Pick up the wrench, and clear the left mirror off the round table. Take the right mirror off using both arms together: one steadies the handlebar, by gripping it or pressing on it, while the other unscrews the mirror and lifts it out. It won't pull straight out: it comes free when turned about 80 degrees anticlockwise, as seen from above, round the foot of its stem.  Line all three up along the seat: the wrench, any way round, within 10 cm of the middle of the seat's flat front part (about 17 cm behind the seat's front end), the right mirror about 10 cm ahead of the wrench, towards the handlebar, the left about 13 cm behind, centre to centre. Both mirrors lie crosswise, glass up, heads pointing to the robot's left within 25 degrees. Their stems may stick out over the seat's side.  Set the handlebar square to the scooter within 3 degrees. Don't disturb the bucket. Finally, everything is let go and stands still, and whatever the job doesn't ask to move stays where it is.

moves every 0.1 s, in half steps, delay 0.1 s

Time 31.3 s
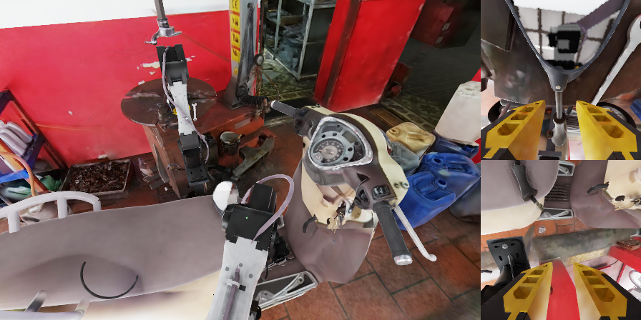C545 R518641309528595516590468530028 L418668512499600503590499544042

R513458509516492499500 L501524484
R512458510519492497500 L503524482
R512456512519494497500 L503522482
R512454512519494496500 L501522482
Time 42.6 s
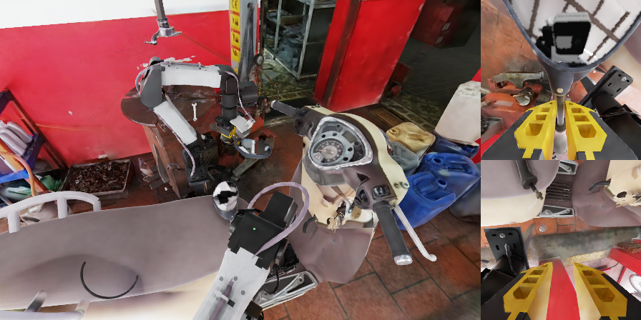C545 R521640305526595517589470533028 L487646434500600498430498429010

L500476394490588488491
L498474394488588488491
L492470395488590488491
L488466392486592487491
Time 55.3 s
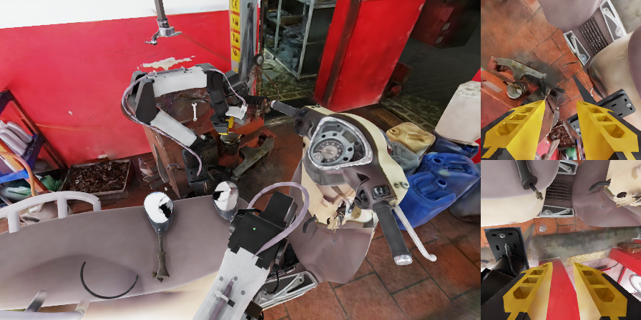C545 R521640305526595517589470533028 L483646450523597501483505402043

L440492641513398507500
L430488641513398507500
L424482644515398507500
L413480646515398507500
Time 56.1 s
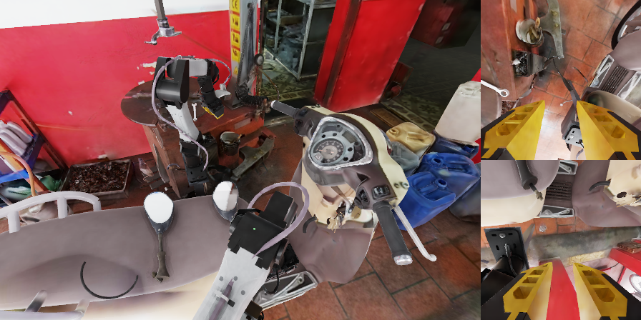C545 R521640305526595517589470533028 L463653487515598513576497436043

L372496636513398509500
L378498625513404509500
L382498614510410510500
L393496600512420510500
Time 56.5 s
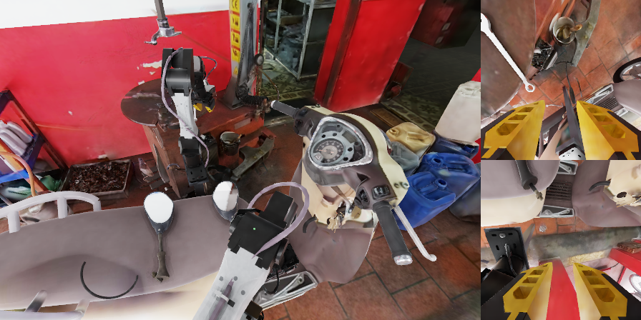C545 R521640305526595517589470533028 L449658504510598518597494476044

L398494595512428512500
L408490578512438512500
L415488571511446514500
L426482557511458516500
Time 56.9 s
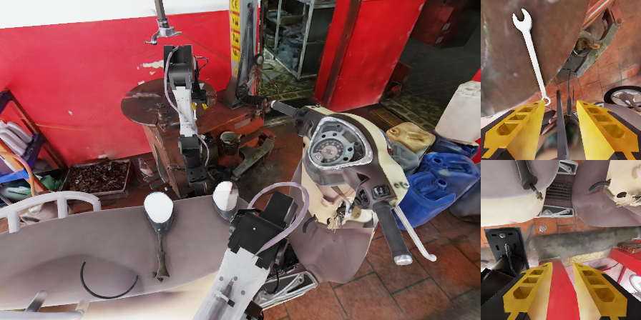C545 R521640305526595517589470533028 L441662514508598520600491504044

L433480550511466518500
L440476539511474518500
L443472534511480518500
L443470530510484520500
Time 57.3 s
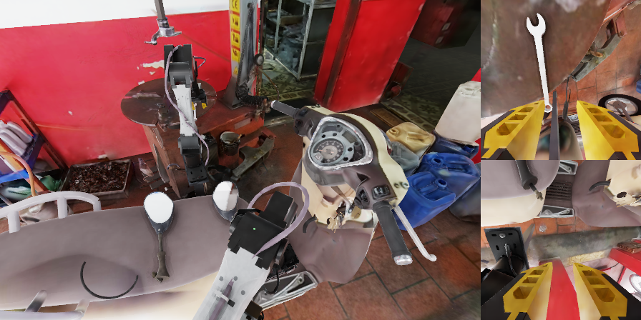C545 R521640305526595517589470533028 L440663516507598521599490512044

L445470530510486520500
L445472530510486520500
L447472531510486520500
L445472530510486520500
L445472530510488520500
L447472531510488520500
L447472531510488520500
L447472531510486520500
L447472531510488520500
L447472531510488520500
L500500500500500500500
hold
L492500500
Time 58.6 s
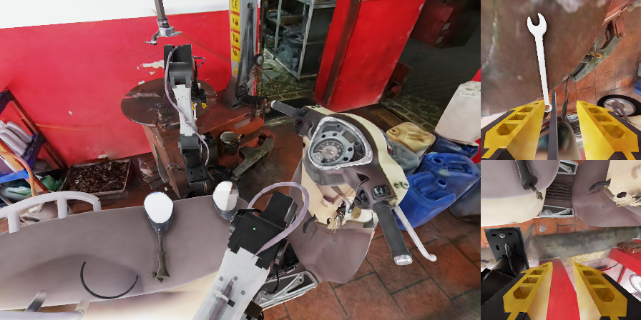C545 R521640305526595517589470533028 L442664515511597520598487512044

L480494506502496509500
L474492509502496513500
L472494509502496513500
L465494514503494515500
L455496520504492519500
L441498530508490524500
L432498536509490528500
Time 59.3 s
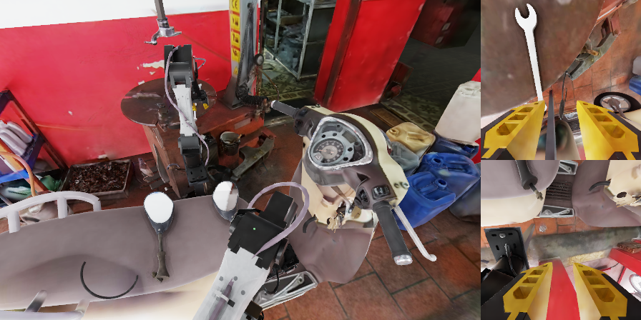C545 R521640305526595517589470533028 L442664516512597520598485512044

L430496535508488530500
L433492530507490528500
L435486530509490526500
L437484533509490526500
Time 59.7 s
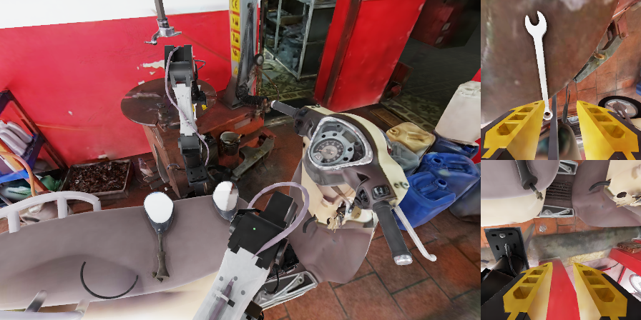C545 R521640305526595517589470533028 L439667518506598521599491513044

L436482535509490526500
L439484533510490524500
L438480535510490524500
L441478533510490524500
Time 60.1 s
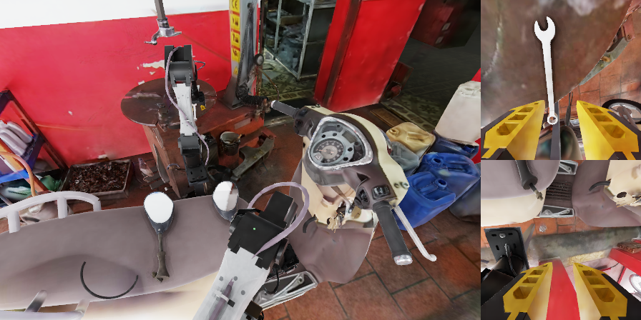C545 R521640305526595517589470533028 L437667519503598522599494514044

L441478533510490524500
L445476532510492522500
L448474529508492520500
L452474527509492518500
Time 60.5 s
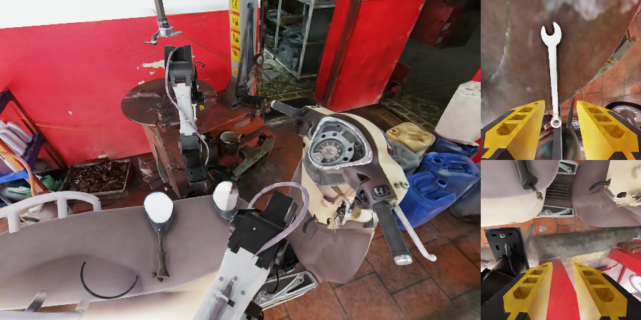C545 R521640305526595517589470533028 L435668520500597523599497515044

L452476527509492518500
L452476525509492518500
L452476525509492518500
L454476526509492518500
L455476524507492518500
L455476524507492518500
L455476524507492518500
L455476524507492518500
L455476524509492518500
L460480517505494515500
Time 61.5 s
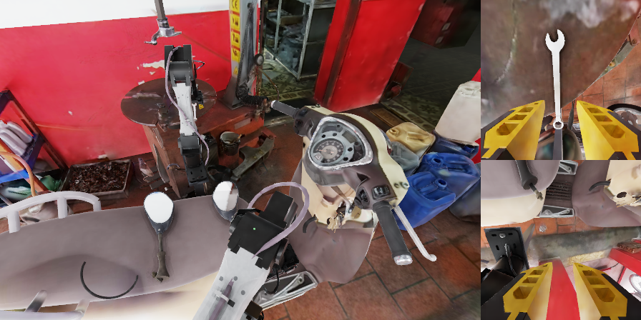C545 R521640305526595517589470533028 L432666522497597525599499517044

L472488509504496513500
L480490508502498511500
L482492507502498509500
L482492507502498509500
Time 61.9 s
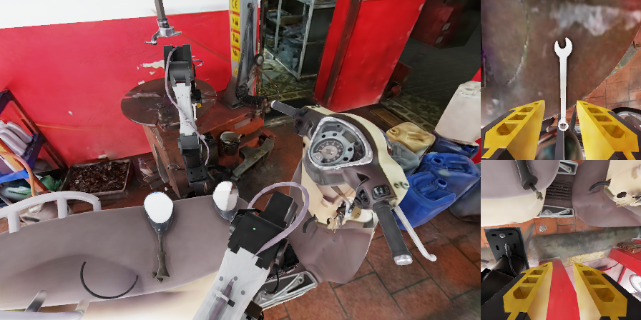C545 R521640305526595517589470533028 L431666523495597525598501517044

L482492507502498509500
L482492507503498507500
L482492507503498507500
L484492507503496507500
L484492507503498507500
L484492507503498507500
L484492507503498507500
L484492507503496507500
L484492507503496507500
L486492508503498507500
L487492506503498507500
L487492506503498507500
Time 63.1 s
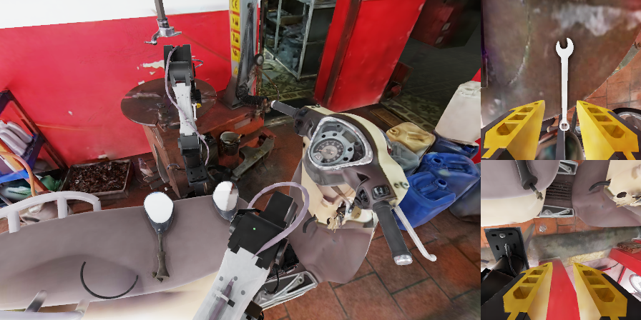C545 R521640305526595517589470533028 L430666523494597525598502517044

L489492506503498507500
L489492506503498505500
L489494506503498505500
L489494506503498505500
L489494506
L489494506
L489494506
L491494504
L491494504
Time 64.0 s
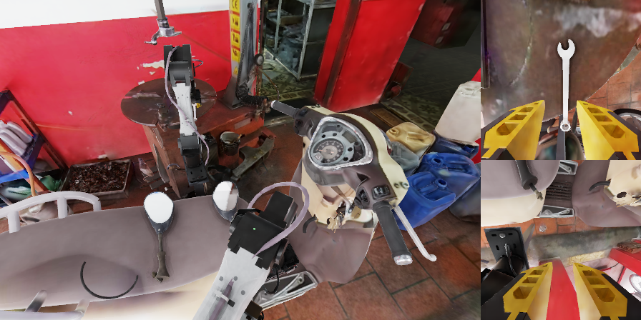C545 R521640305526595517589470533028 L430666523493596526598502518044

L491494504
L493494505
L498508510500500500500
L504520513500500498500
L506522511
L505522507
L503522505
L504526503
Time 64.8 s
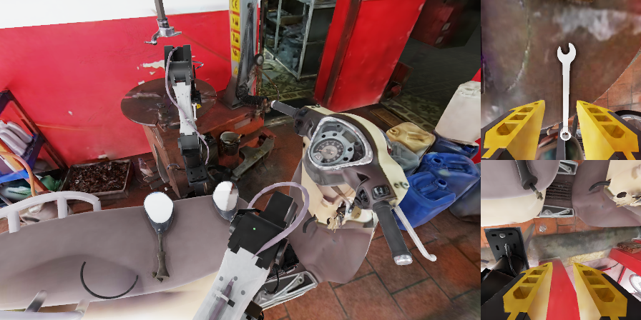C545 R521640305526595517589470533028 L430668526493596527598502518044

L504528499
L505528497
L505526495
L505526493
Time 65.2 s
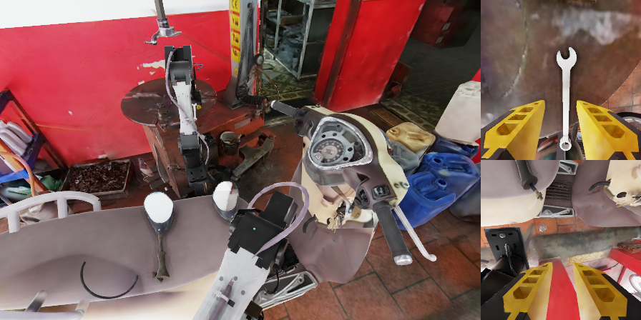C545 R521640305526595517589470533028 L429671527493596528598502518044

L506526491
L506522489
L507520487494500497500
L507518485494500497500
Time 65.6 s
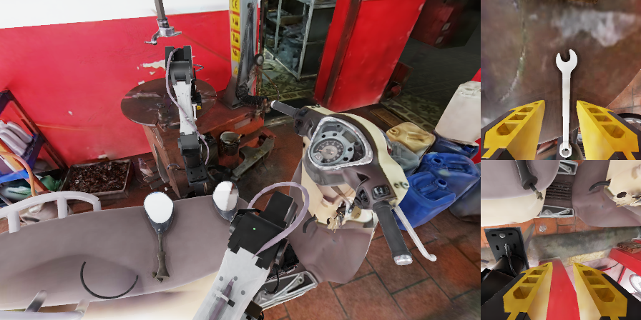C545 R521640305526595517589470533028 L429672528493596528598502518044

L507518485494500497500
L507516487
L507516487
L507516487
L507516487
L507514487
L507514487
L505514487
L505514487
L505514487
L505514487
L505514487
L504510491
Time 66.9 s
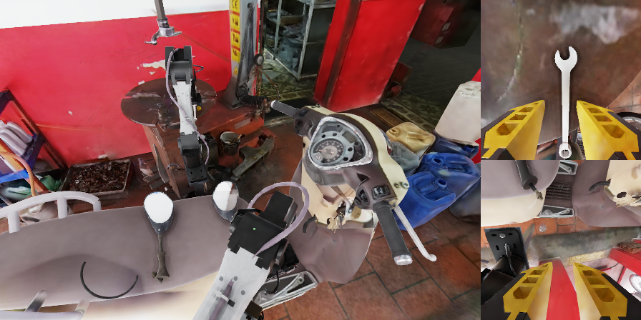C545 R521640305526595517589470533028 L430673527494596527598501517044

L503506494
L503502496
L503502496
L502502498
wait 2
L506510499500500500486
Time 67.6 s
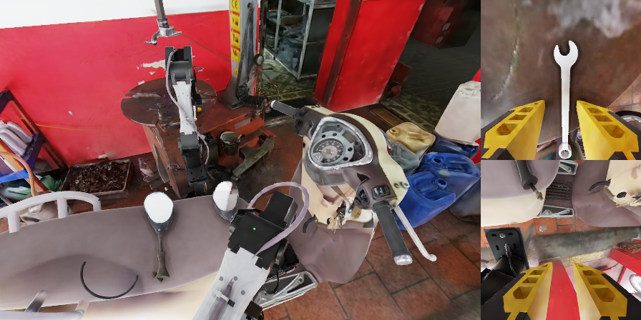C545 R521640305526595517589470533028 L430674526494596526598501517044

L510516500500500500486
L509516498498500500483
L505514493496500501490
L503514493496498501495
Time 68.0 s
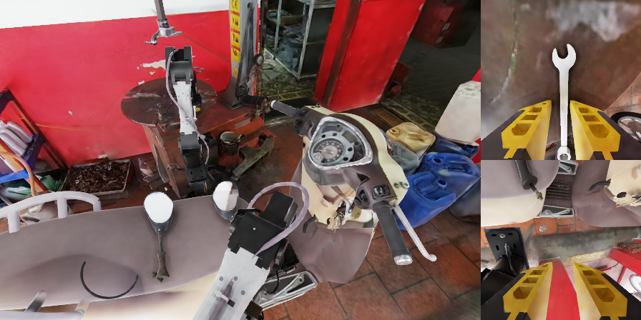C545 R521640305526595517589470533028 L431674527496596528599500517021

L502514492
L502514490
L502514492
L502514490496500501480
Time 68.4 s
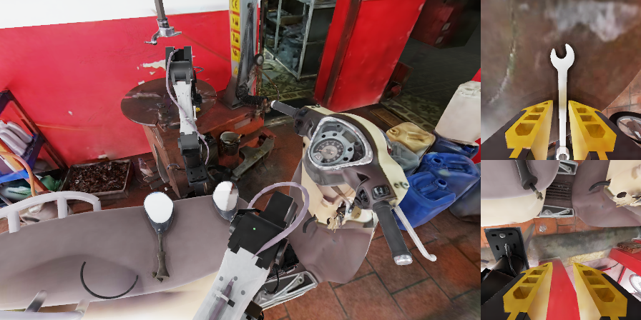C545 R521640305526595517589470533028 L431674527496596528598500517020

L502514490496500501480
L502514490493500503492
L502514490493498503491
L502514490493498503491
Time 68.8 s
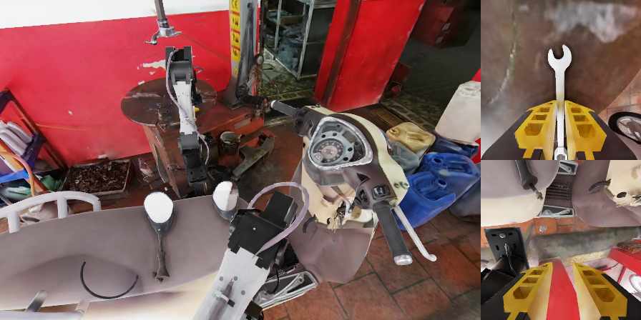C545 R521640305526595517589470533028 L431674528496596528598499517009

L500498498
L501480506
L499462516
L497448526
L496436534506500503491
L494426540509500504491
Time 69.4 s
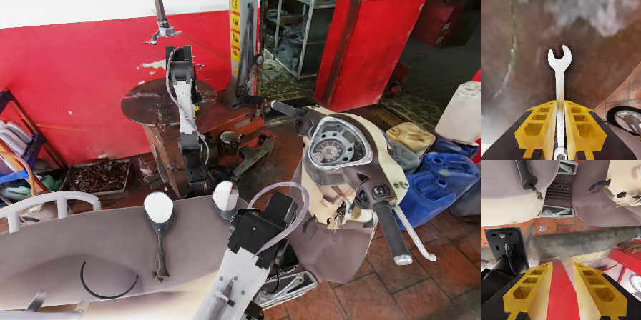C545 R521640305526595517589470533028 L431671527497598521598500518009

L496440534511500504491
L497458528509500504491
L498470520507500503491
L498470520507500503491
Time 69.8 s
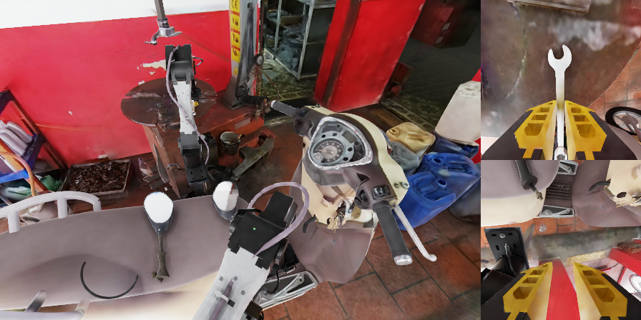C545 R521640305526595517589470533028 L431667529496597523598499518009

L497472518507500503491
L497472518507500505491
L497472518507500505491
L497472518507500503491
L499472518507500503491
L499472518507500503491
L497472518507500503491
L497472518507500503491
L497472518507500503491
L504466509507502505492
L512462500505506505492
L536450472503518505492
L554436449503528507492
L579418417503542507492
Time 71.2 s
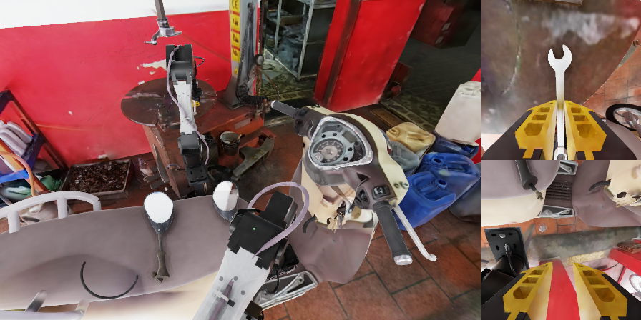C545 R521640305526595517589470533028 L435665525498598520599500512009

L594414400502552509492
L603420389502558509492
L605426386503562507492
L605434380503564507492
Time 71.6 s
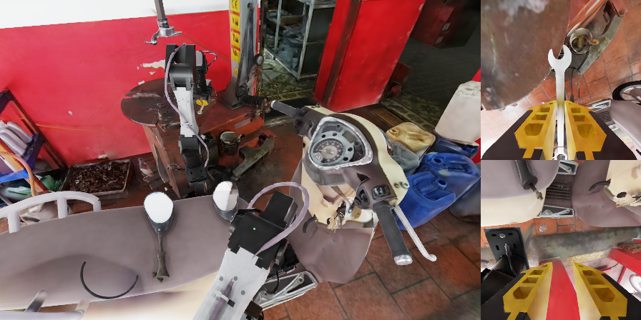C545 R521640305526595517589470533028 L453652507501598518598502482009

L605438378505568505492
L602442373507570503492
L596448372508568502492
L587456366506570501492
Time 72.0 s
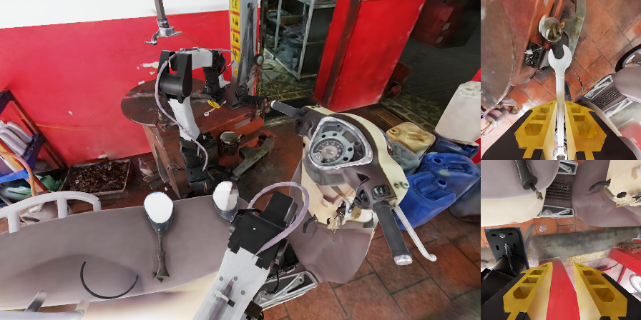C545 R521640305526595517589470533028 L472643486507598517584503446009

L581462363506570501492
L573468355504572499492
L565472352505572497492
L550478347503572496492
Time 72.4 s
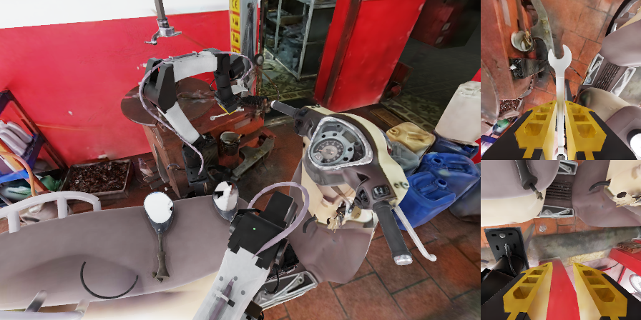C545 R521640305526595517589470533028 L487637461515598513551504414009

L540482343500572498492
L527490340498572498492
L516494342498572498492
L500498341498570498492
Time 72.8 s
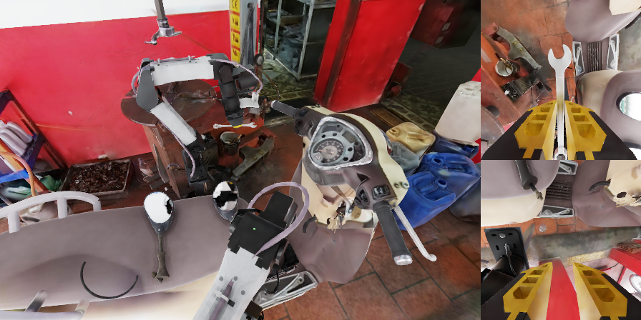C545 R521640305526595517589470533028 L496634432521598503504502400009

L488504341498570502492
L475512344498566502492
L468518347498564502492
L460526350498562502492
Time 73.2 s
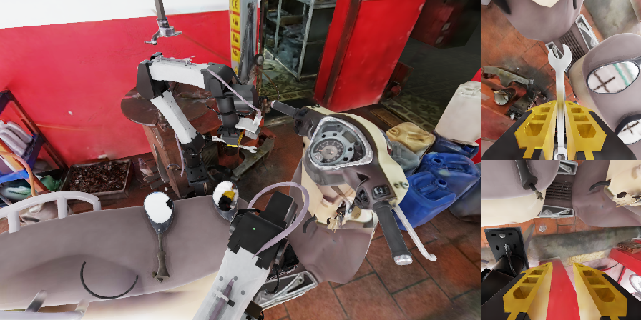C545 R521640305526595517589470533028 L493635403519598491458500409009

L449532352500560502492
L436538357500558500492
L428542364500556500492
L422548373500554498492
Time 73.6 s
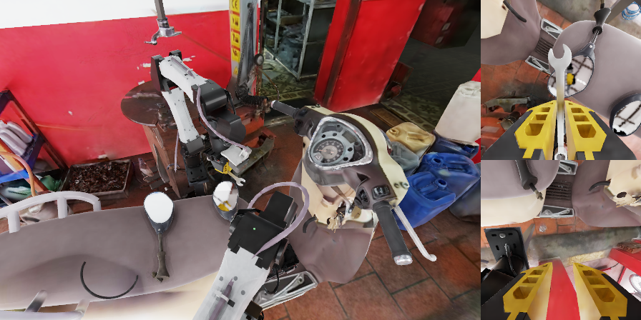C545 R521640305526595517589470533028 L484641375513598482426498433009

L422552377499554496492
L429558395499548494492
L437562413500542492492
L460570443502530492492
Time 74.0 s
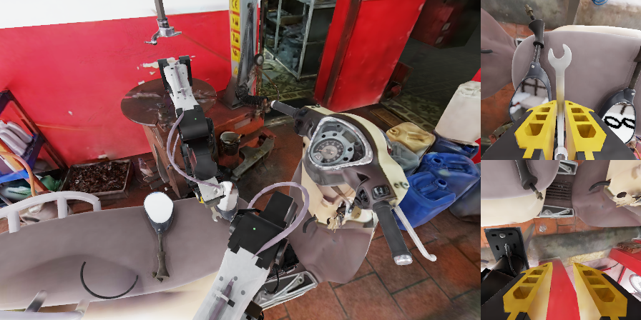C545 R521640305526595517589470533028 L471650353509597475409498459009

L476572467502524492492
L495574493503514494492
L507572507505508495492
L510560514505506497492
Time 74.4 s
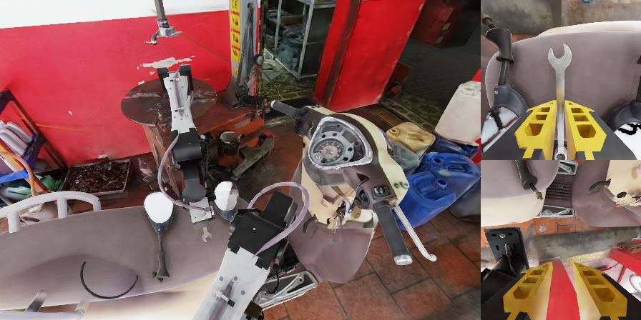C545 R521640305526595517589470533028 L468660348508596473406499467009

L511550516505504497492
L514534513
L514524513
L512516510
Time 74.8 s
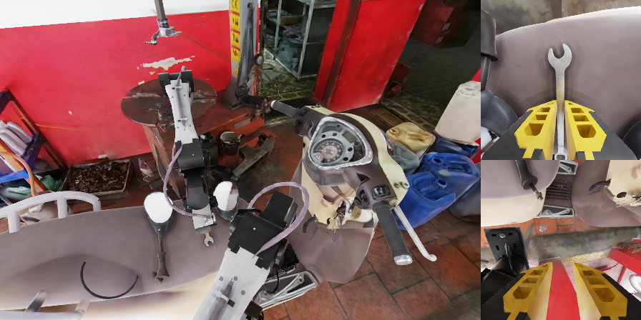C545 R521640305526595517589470533028 L470668349508596475405500468009

L510512510
L507508507
L506508509
L504508509
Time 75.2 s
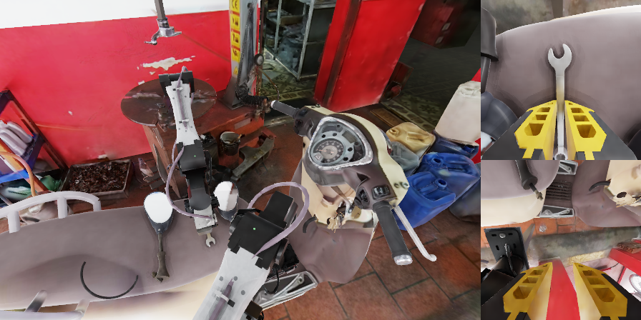C545 R521640305526595517589470533028 L470669349508596474405500468009

L504508509
L504508509
L504508509
L504508509
L504508509
L502508511
L502508511
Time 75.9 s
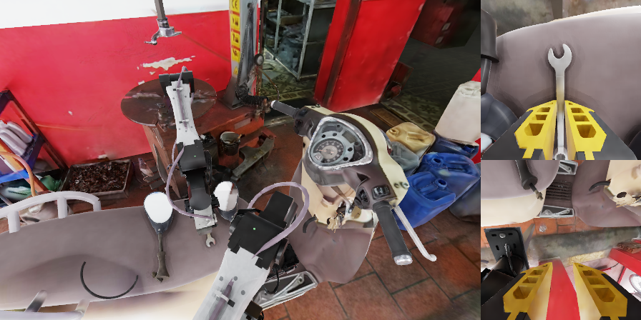C545 R521640305526595517589470533028 L470669349509596474405500469009

L502508511
L502508511
L502508511
L502508511502500500515
L502508511502500498515
L502508511504500499512
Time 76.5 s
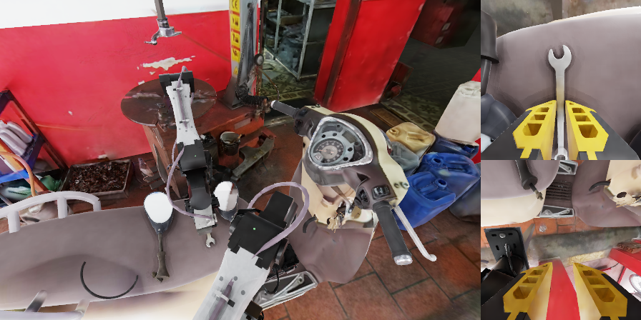C545 R521640305526595517589470533028 L470669348508596472405500470022

L501508515
L501508515
L502508513
L501480516506498499500
L499450518
L502418513498498498500
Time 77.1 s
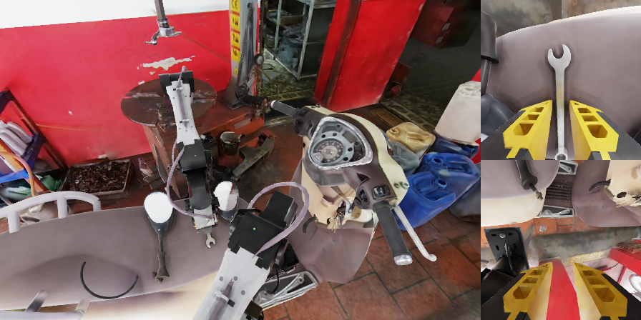C545 R521640305526595517589470533028 L470669353507598479405500470023

L506388489485498495500
L510360467469498490500
L508352469466500487500
L505352483464500487500
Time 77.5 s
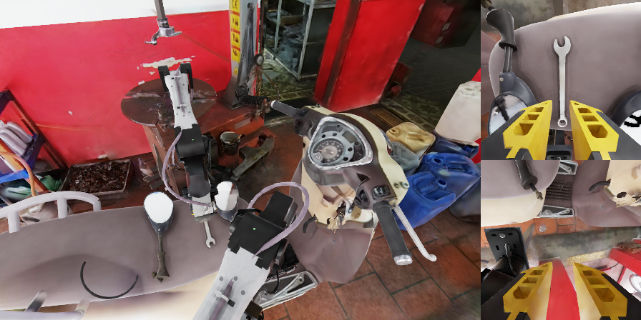C545 R521640305526595517589470533028 L470654353508596475405500469023

L502352490464500487500
L502388490471500490500
L503426486479500492500
L502460490489500496500
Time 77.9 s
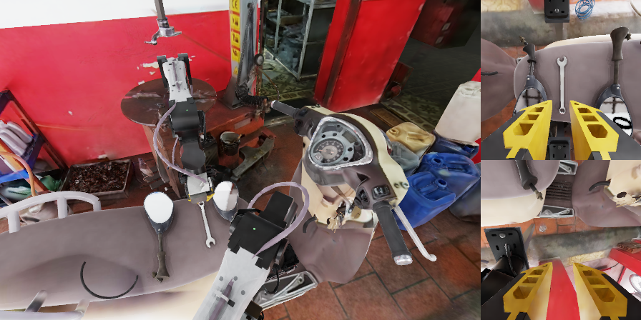C545 R521640305526595517589470533028 L470640353512592463405500469023

L502466492493500497500
L502466492493500497500
L502466492491500496500
L502466490491500496500
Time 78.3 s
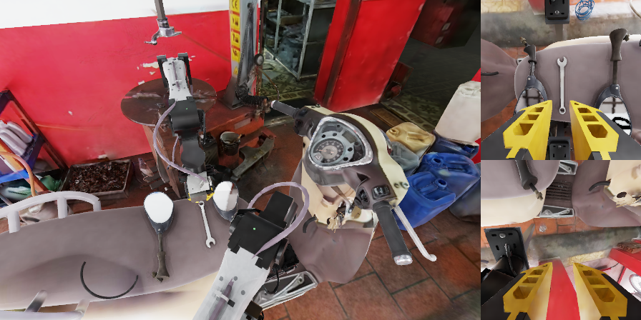C545 R521640305526595517589470533028 L470640353512592464405500469023

L502466490491500496500
L502466490491500496500
L502466490491500496500
L502466490491500496500
L502468492491500496500
L499476494493500497500
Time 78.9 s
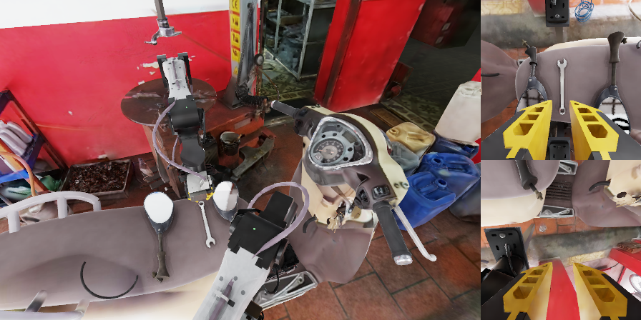C545 R521640305526595517589470533028 L470638352513591461405500469023

L498486498
L498492498
L498492498
L498492498
L498492498
L498492498
L498492498
L498494500
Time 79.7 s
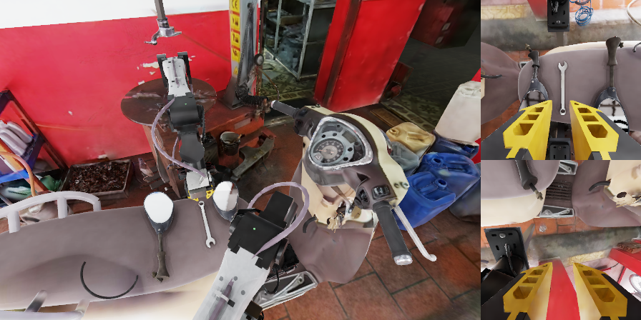C545 R521640305526595517589470533028 L470636352514591460405501469023

hold
hold
hold
hold
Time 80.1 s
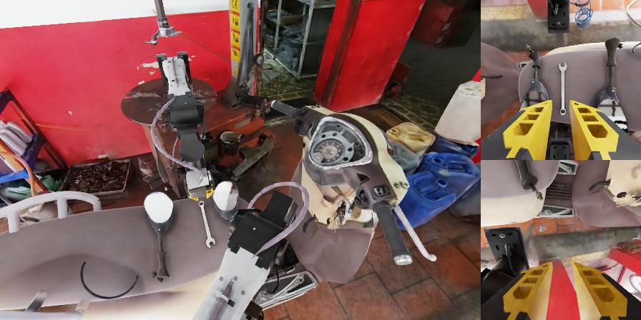C545 R521640305526595517589470533028 L470636352514590460405501469023

hold
hold
hold
hold
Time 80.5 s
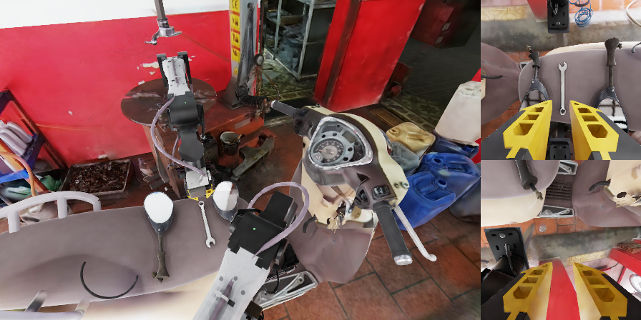C545 R521640305526595517589470533028 L470636352514590460405501469023

hold
hold
hold
hold
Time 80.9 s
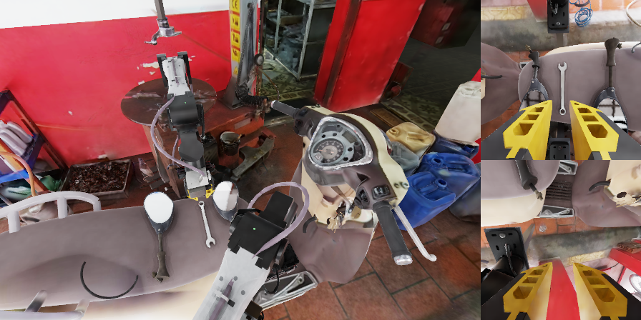C545 R521640305526595517589470533028 L470636352514590460405501469023

hold
hold
hold
hold
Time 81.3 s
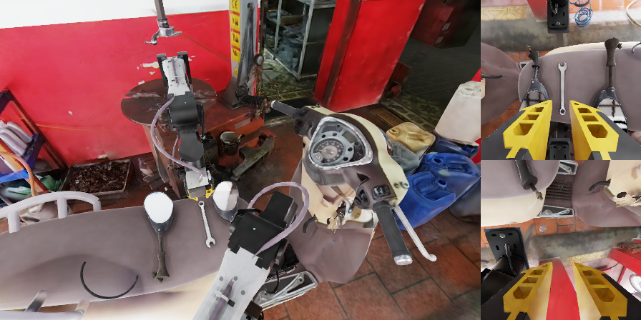C545 R521640305526595517589470533028 L470636352514590460405501469023

done
